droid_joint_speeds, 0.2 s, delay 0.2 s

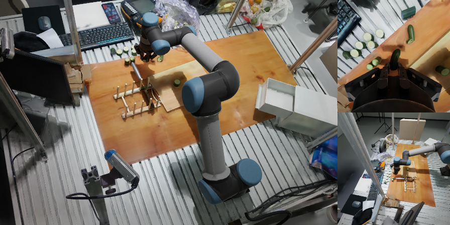R joints -176 -43 65 -111 -90 44, 759 191 81, -1 0 -100, -64 -77 1, 23. Camera -106 603 1348, 36 -29 -88, -35 -92 16

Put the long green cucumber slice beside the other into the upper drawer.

[0.00, 0.00, 0.01, -0.01, 0.00, 0.00, 0.74]
